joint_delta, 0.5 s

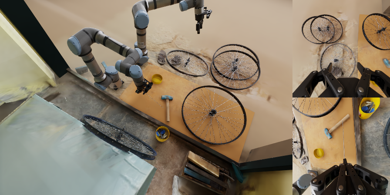R joints -86 -79 -106 -84 103 4, 416 -269 297, 0 22 -98, 0 -98 -22, 1. L joints -41 -90 -83 -81 78 37, 510 518 438, 34 6 -94, 17 -99 0, 87. Camera 808 -764 1251, -30 41 -86, 81 59 0

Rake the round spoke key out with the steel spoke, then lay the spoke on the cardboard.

R312676418370482909499
